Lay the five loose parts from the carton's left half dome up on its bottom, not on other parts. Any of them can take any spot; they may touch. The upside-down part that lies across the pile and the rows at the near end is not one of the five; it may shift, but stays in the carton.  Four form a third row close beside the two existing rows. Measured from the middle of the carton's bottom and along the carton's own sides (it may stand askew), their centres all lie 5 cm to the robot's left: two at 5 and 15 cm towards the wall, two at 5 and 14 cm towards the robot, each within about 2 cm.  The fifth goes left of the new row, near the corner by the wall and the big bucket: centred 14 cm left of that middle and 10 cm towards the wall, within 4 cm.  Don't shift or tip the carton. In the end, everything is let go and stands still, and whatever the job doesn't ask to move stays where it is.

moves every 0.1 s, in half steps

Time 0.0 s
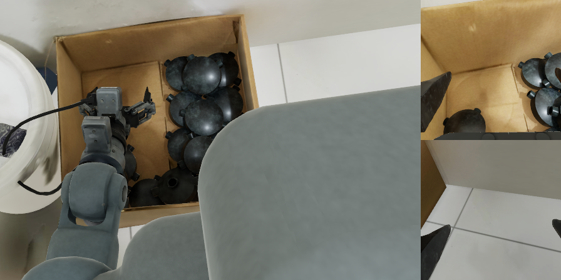C576 R590755332467557575591499541102e635662202 L455755341502558581600498499101e444700190

L491520495492490501500
L483540489484480502500
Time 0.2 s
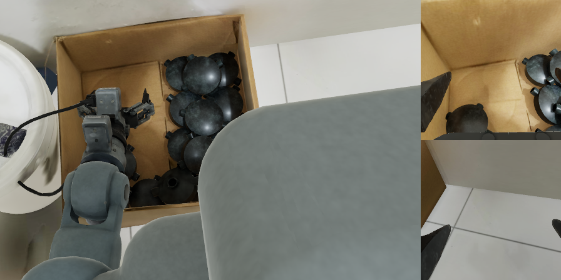C576 R590755332467557575591499541102e635662202 L453758340497562578600499505101e446701191

L480556487475470502500
L474568486471464504500e545534547
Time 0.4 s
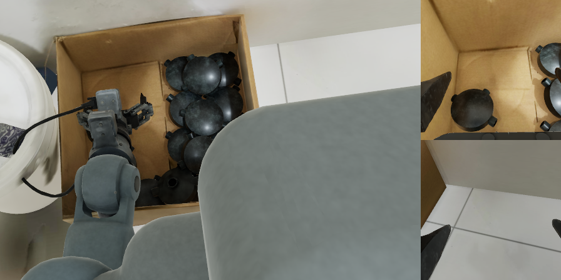C576 R590755332467557575591499541102e635662202 L450765338487569571598501517101e452705194

L476570486471462504500e515532561
L474572486469464505500
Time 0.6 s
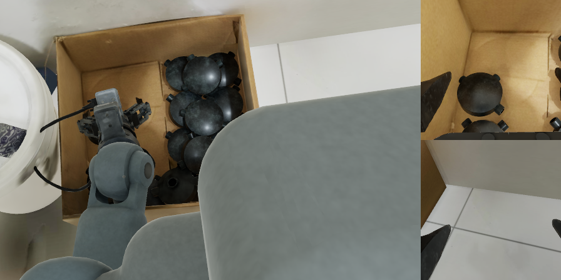C576 R590755332467557575591499541102e635662202 L446772335476577559595505532101e453708201

L478572486469466503500
L474572488469466505500e488526591
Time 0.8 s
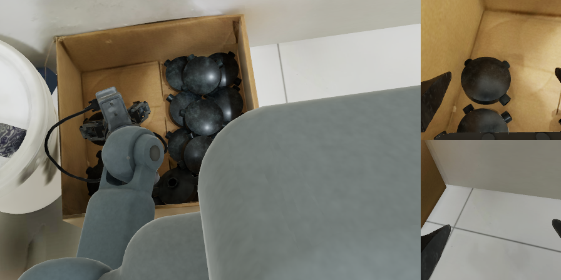C576 R590755332467557575591499541102e635662202 L444780333468583546590511543101e452711209

L474568488471468506500e511524587
L475562492473470506500
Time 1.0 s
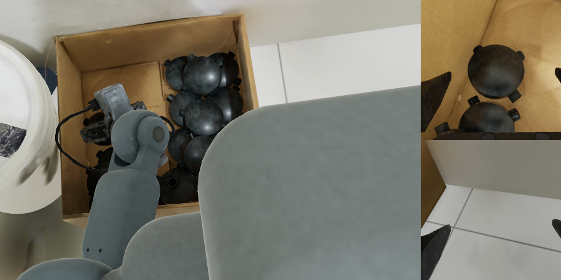C576 R590755332467557575591499541102e635662202 L440787332461586533584518552101e454713217

L483550491479476503500
L487536494486482500500e499506548
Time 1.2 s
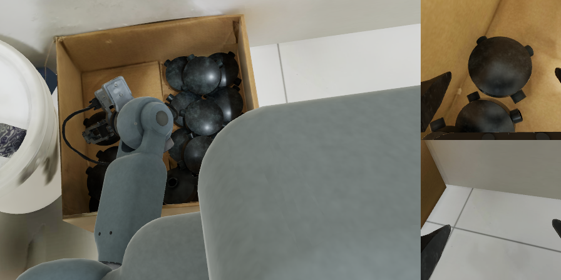C576 R590755332467557575591499541102e635662202 L440791331459588524579521557101e458714223

L491518495492490501500e480502527
L493502503
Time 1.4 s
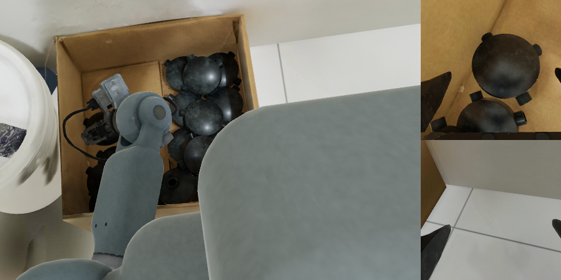C576 R590755332467557575591499541102e635662202 L438792331457588521577523559101e456714226

L504502501
hold
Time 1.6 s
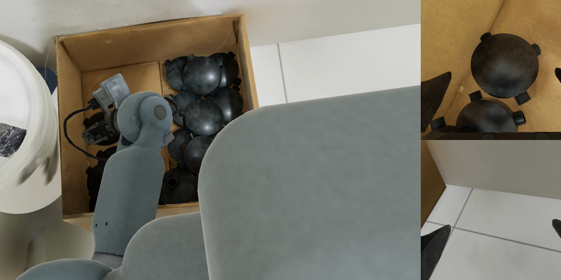C576 R590755332467557575591499541102e635662202 L438793331457588521577524559101e455714226

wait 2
L493526503
L485552506
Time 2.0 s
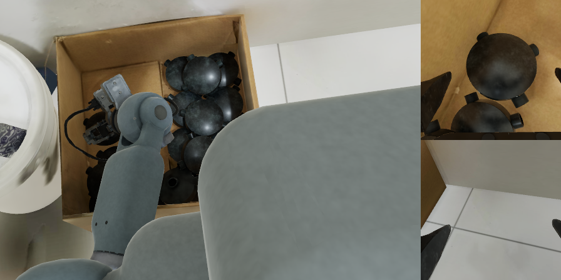C576 R590755332467557575591499541102e635662202 L438796331458588522578523559101e454714227

L479554503e450494521
L483546503e446492522
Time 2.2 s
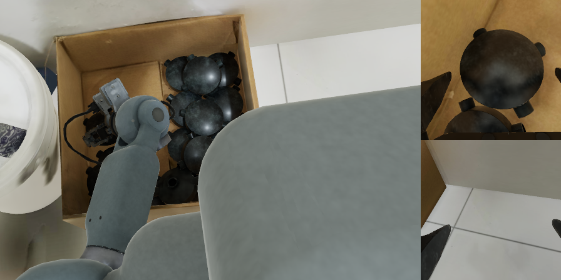C576 R590755332467557575591499541102e635662202 L436801332458588521577523559101e450714229

L485534506
L493532503
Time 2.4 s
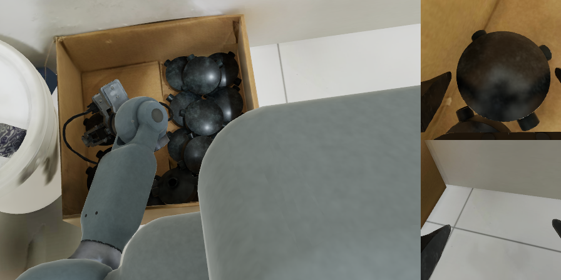C576 R590755332467557575591499541102e635662202 L435805332458588521577523559101e447713231

L494516501500502500471e464492513
L494504501500502500471e455490513
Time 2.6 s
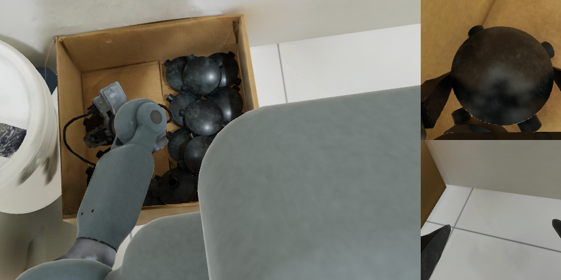C576 R590755332467557575591499541102e635662202 L435806332458588521578523559092e444713232

L493494503500502502479
L502496502500500502483
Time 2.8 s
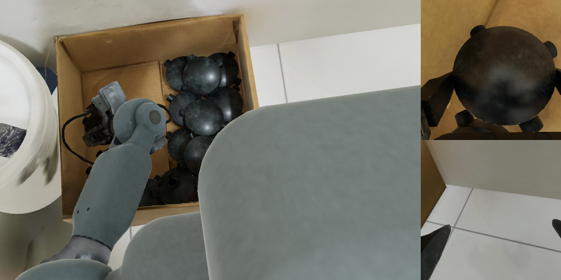C576 R590755332467557575591499541102e635662202 L435806332458588521578523558090e442712233

L508476503502500500483e477494507
L516456504502500500483e471492504
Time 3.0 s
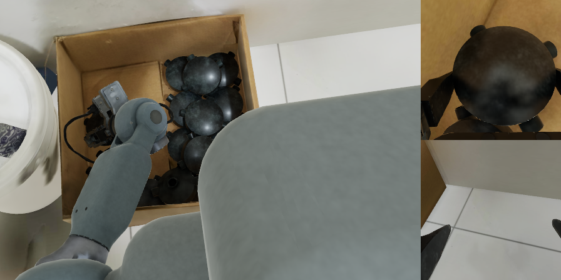C576 R590755332467557575591499541102e635662202 L435804331458588520577523559090e440712233

L507464509
L507486509
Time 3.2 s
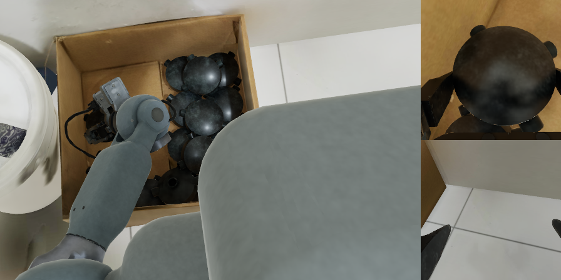C576 R590755332467557575591499541102e635662202 L436801332458588521578523559090e439711233

hold
hold
L516498529508508499490
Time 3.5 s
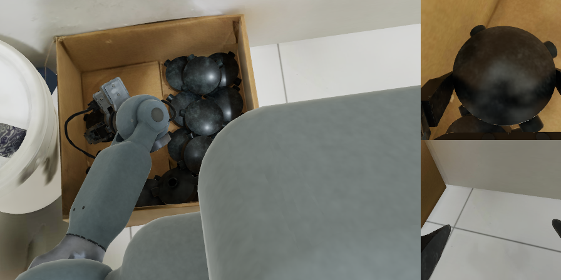C576 R590755332467557575591499541102e635662202 L437801333458588523578522558090e438711233

L532498556517512497490
L552496585525518496490
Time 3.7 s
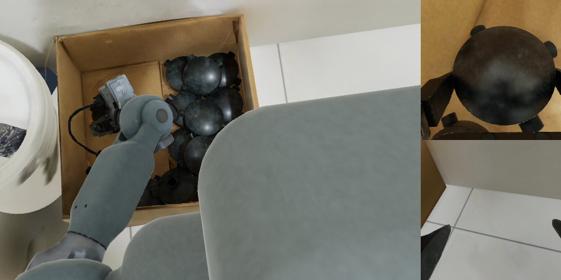C576 R590755332467557575591499541102e635662202 L441800341461586532582517555090e438711235

L559496602529524494490e491496535
L563498603529524494490e492496537
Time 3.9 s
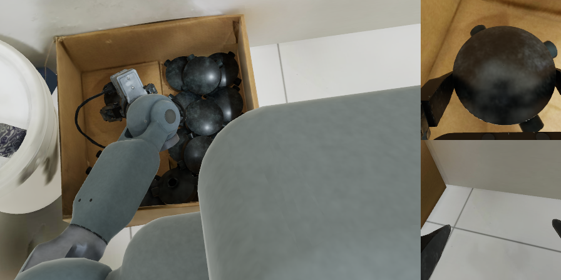C576 R590755332467557575591499541102e635662202 L448800352466583545586508549090e437711238

L554498597529522496490
L537516562519514497490
